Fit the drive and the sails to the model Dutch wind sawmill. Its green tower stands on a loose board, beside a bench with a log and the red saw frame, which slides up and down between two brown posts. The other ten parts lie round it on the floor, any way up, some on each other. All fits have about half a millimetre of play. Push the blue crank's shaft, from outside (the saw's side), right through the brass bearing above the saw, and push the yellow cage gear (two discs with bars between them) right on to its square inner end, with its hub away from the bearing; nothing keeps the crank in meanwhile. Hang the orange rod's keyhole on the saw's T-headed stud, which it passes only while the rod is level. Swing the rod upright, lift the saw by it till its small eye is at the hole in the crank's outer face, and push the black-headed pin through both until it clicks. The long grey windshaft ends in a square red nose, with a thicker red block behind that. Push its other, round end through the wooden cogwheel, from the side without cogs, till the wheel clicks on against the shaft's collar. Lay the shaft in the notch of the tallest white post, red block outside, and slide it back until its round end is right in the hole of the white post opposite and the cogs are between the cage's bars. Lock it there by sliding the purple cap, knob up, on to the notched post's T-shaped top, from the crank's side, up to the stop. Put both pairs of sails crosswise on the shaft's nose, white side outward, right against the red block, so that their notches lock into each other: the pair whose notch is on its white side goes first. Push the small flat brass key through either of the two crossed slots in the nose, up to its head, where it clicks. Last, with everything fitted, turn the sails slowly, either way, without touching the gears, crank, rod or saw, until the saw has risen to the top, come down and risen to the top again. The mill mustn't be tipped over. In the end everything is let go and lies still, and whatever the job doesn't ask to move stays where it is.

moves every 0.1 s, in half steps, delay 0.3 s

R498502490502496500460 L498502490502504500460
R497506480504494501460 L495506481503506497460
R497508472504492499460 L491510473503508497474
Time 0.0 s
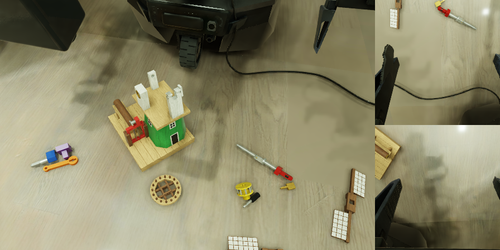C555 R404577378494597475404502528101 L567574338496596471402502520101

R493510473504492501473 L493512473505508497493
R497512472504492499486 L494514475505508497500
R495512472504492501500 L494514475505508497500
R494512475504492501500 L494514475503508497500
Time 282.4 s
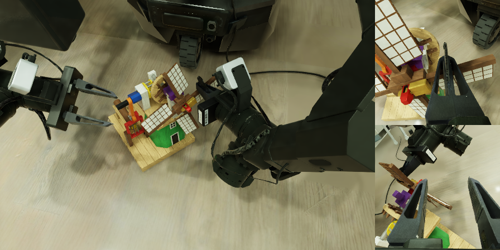C555 R468591321598508481479540411044 L506605350443518580582505557000

L504520499
L502522500
L502520500
L501520498
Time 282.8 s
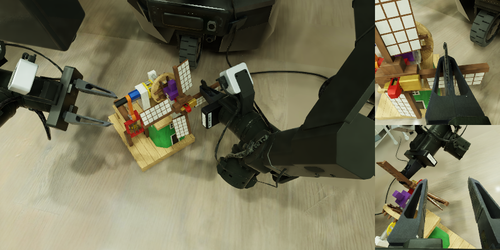C555 R468591321598508481479540411044 L508608350444518581582504557000

L499520496
L499522496
L499518496
L497518495
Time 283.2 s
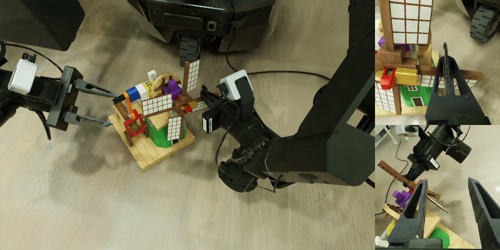C555 R468591321598508481479540411044 L508612350444518581582504557000

L494518493
L494520493
L494516493
L492516494
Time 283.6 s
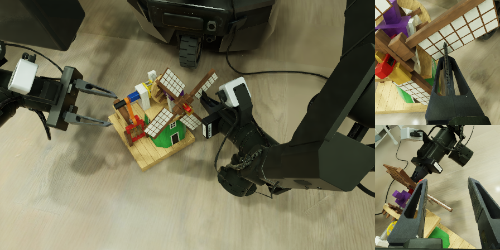C555 R468591321598508481479540411044 L508616349444518581582504556000

L492516492
L489518490
L492516492
L489514490
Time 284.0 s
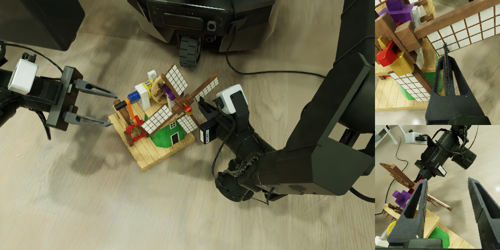C555 R468591321598508481479540411044 L506618348444518581582504557000

L487512491
L487512489
L487510491
L485510491
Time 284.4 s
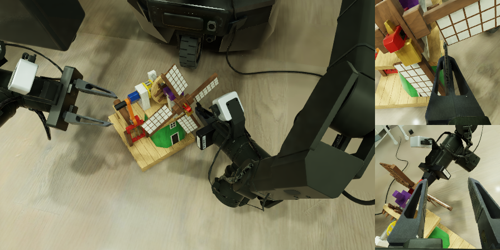C555 R468591321598508481479540411044 L505621346444518581582504557000

L483508490
L481506490
L482504492
L482502494
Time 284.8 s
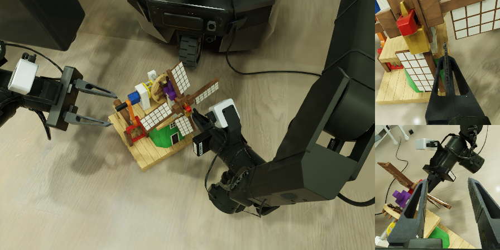C555 R468591321598508481479540411044 L503623343443519580582504557000

L480502493
L479500491
L482500492
L482498492
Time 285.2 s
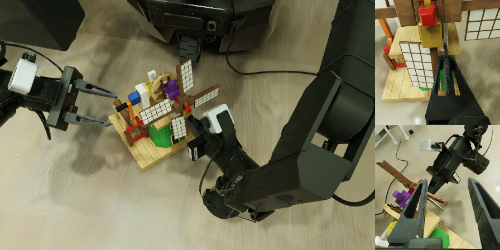C555 R468591321598508481479540411044 L500624341443518580582504557000

L480496493
L478496493
L482496494
L482494494
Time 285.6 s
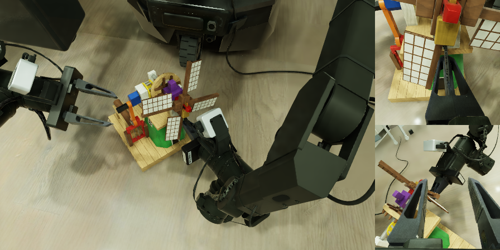C555 R468591321598508481479540411044 L497624339443518580582504557000

L480490495
L478488493
L480490495
L482488494
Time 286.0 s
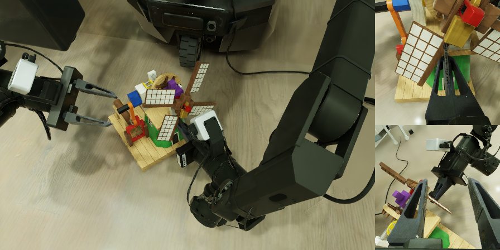C555 R468591321598508481479540411044 L495623337443518580582504557000

L483486496
L481484497
L481484497
L483480496
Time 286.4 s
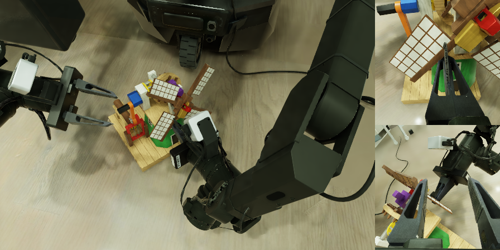C555 R468591321598508481479540411044 L492622336444518580582503557000

L484480496
L483478496
L485480498
L487478499
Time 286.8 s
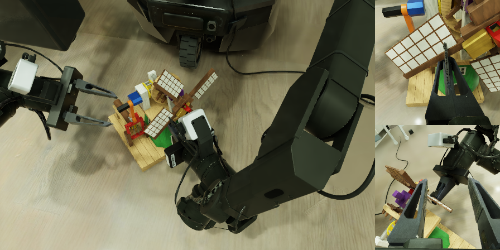C555 R468591321598508481479540411044 L490619335443518580582504557000

L487478499
L488476501
L490478501
L492478502
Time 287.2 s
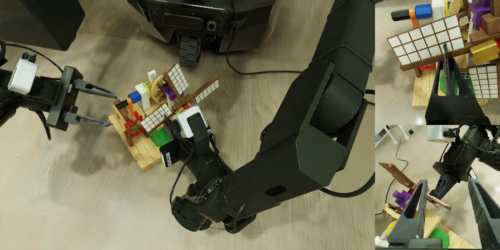C555 R468591321598508481479540411044 L488616334443518580582504557000

L493478504
L493476506
L493478506
L495488505
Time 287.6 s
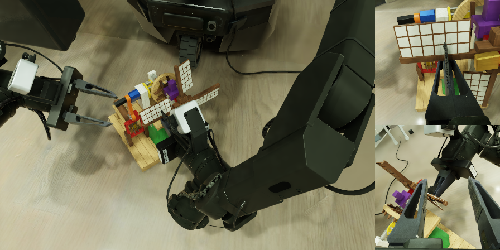C555 R468591321598508481479540411044 L487612334443518580582504557000

L497494503
L497498503
L497498503
L497498503
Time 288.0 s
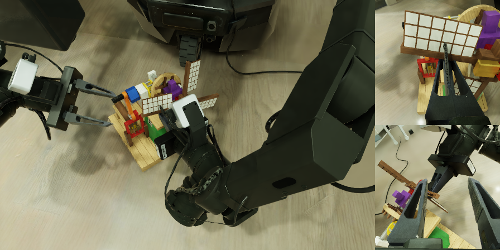C555 R468591321598508481479540411044 L486610335443518580582504557000

L497498503
hold
hold
hold
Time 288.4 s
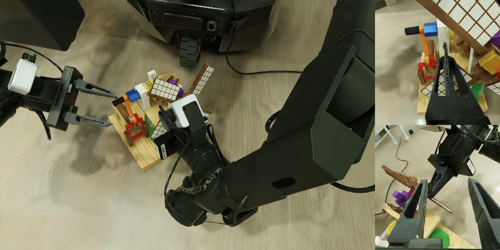C555 R468591321598508481479540411044 L486610335443518580582504557000

hold
L500494500
L500488502
L501484504
L503484503
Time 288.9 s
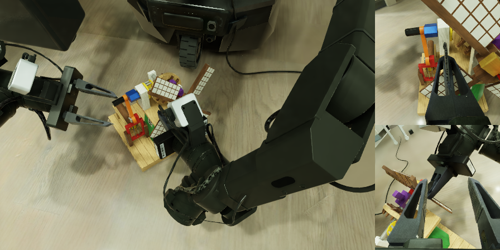C555 R468591321598508481479540411044 L486609335443518580582504557000

L503484505
L503486505
L503486505
L505486505
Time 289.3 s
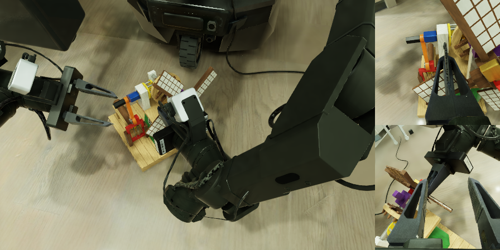C555 R468591321598508481479540411044 L486606336443518580582504557000

L508486506
L506486507
L506488507
L508486506
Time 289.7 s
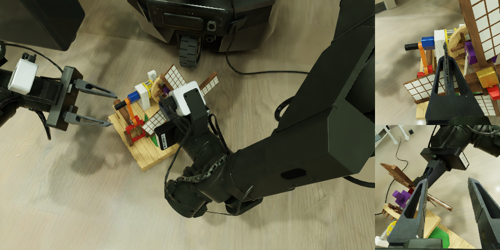C555 R468591321598508481479540411044 L487604337443518580582504557000

L506492500
L505494497
L509496487
L514496482
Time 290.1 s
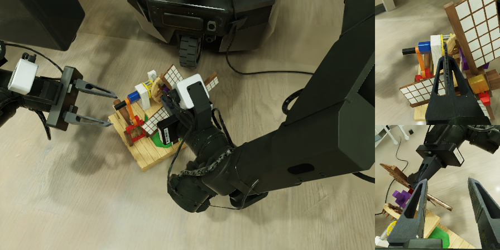C555 R468591321598508481479540411044 L488602338443518580582504557000

L516494475
L517492471
L515492471
L522484464
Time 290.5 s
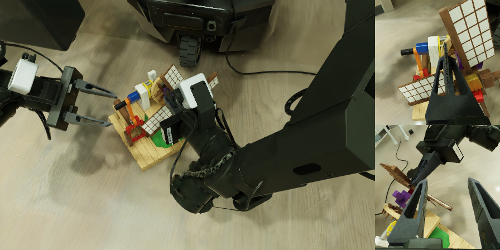C555 R468591321598508481479540411044 L490601337444517581583503556000

L528474456
L529470451
L528470454
L520478466
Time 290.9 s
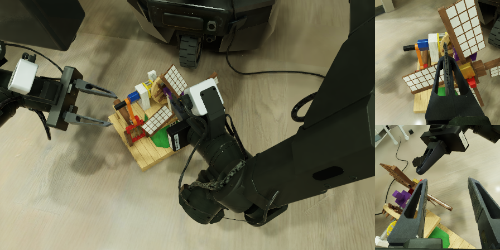C555 R468591321598508481479540411044 L495597331445517581583503556000

L515486476
L507494488500498500540
L504500493500500500540
L501500496500500500529
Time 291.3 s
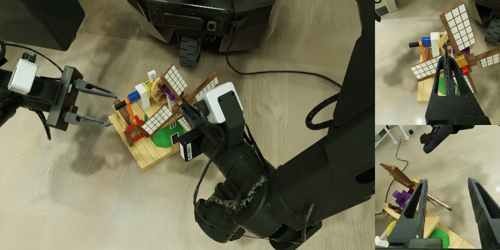C555 R468591321598508481479540411044 L499592325444518581583504556000

L501502498500498500509
hold
hold
hold
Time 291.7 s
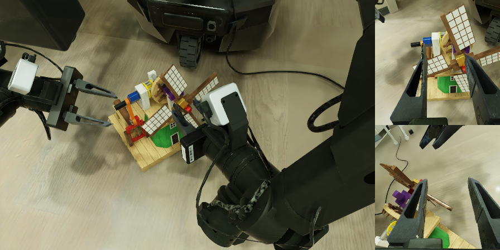C555 R468591321598508481479540411044 L499592324444518581583504556039

hold
hold
hold
hold
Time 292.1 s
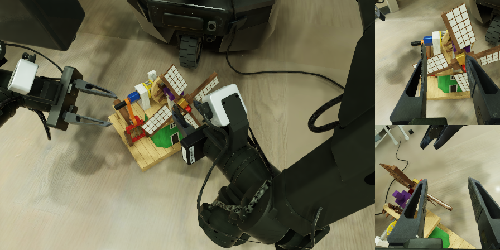C555 R468591321598508481479540411044 L499592323443518581582504557039

hold
hold
hold
hold
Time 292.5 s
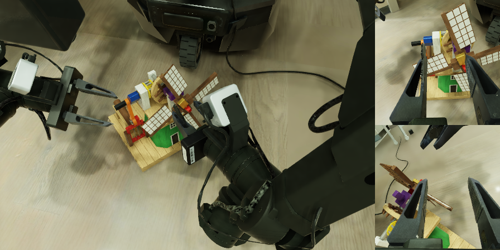C555 R468591321598508481479540411044 L499592323443518581582504557039

hold
hold
hold
hold
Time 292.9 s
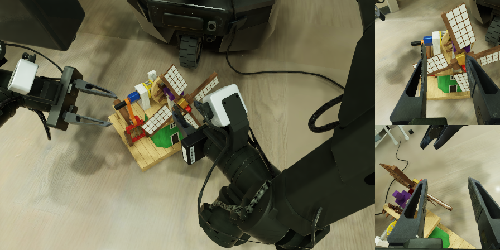C555 R468591321598508481479540411044 L499592323443518581582504557039

hold
hold
hold
hold
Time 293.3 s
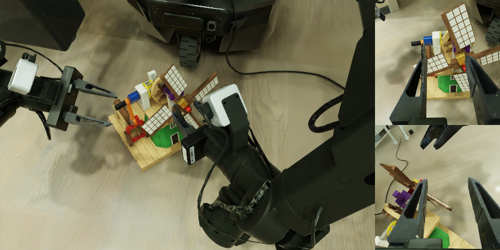C555 R468591321598508481479540411044 L499592323443518581582504557039

done
